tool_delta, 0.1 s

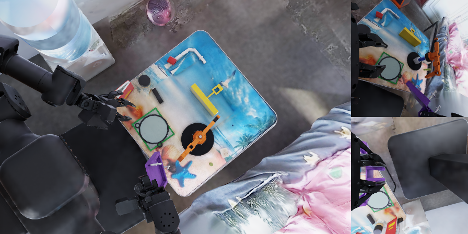R -127 1342 -98, -28 92 27, -23 -34 91, 34. L -181 1313 180, 73 68 -10, -36 26 -89, 46. Camera 1497, 0 99 12, 100 0 0

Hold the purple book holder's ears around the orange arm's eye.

R503511495495510509466 L500500500500500500499
